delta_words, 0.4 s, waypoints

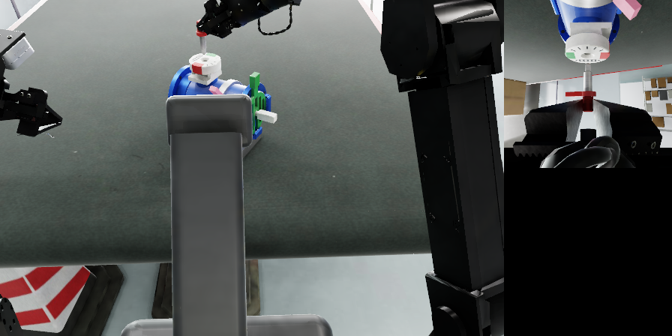R -90 258 679, -76 49 43, -49 1 -87, 12. L -315 310 470, 28 71 64, -92 3 38, 59. Camera 507, -1 66 75, 100 1 0

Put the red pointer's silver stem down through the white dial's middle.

R right 0 close 12 L left 20 up 3 near 3 tipnear 2 ccw 6 tipleft 2 open 1
